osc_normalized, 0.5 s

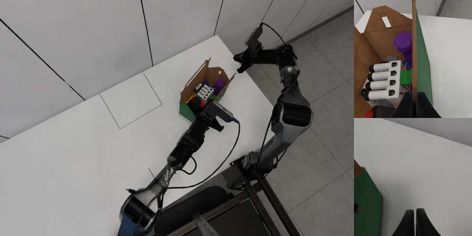R 420 -486 222, 67 27 -69, 39 -92 1, 0. L 281 -257 240, 44 -72 -54, -90 -36 -24, 2. Camera 79 19 1038, 27 -16 -95, -51 -86 0

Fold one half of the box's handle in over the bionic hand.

[0.000, 0.000, 0.000, 0.000, 0.000, 0.000, 1.00, 0.239, 0.095, -0.099, -0.116, 0.314, -0.009, 1.00]
